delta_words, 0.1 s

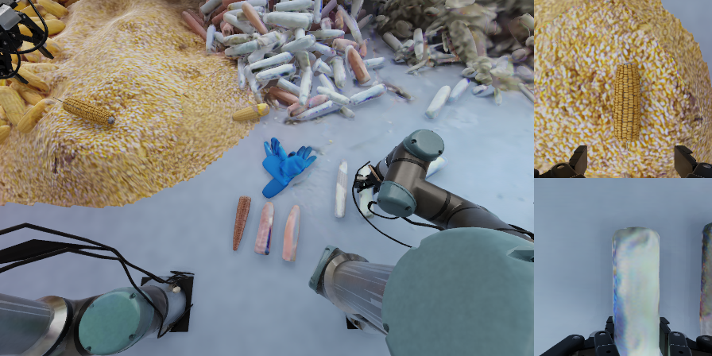R 354 728 254, 0 100 1, -99 0 16, 44. L -584 433 475, -7 100 2, -33 -1 -94, 88. Camera 753, 1 93 38, 100 -1 0

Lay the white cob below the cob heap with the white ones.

R left 1 up 2 open 19 L right 0 tipaway 0 close 1
